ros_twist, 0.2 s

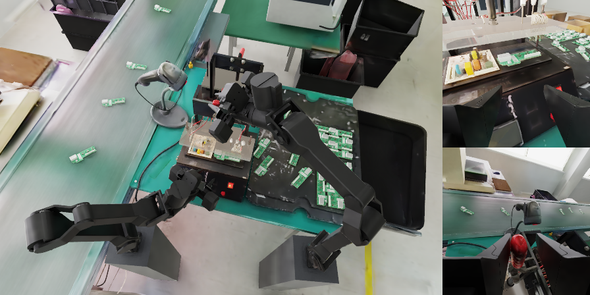R 317 52 384, 53 77 -37, 85 -45 28, 30. L 216 74 107, 77 -52 -38, -56 -83 0, 51. Camera -142 12 942, 50 2 -87, 8 -100 2

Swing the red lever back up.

right_twist: {linear: {x: 0.045, y: -0.010, z: 0.016}, angular: {x: 0.23, y: 0.33, z: -0.16}}
right_gripper: {position: 0.032}
left_twist: {linear: {x: 0.000, y: 0.000, z: 0.000}, angular: {x: 0.00, y: 0.00, z: 0.00}}
left_gripper: {position: 0.050}
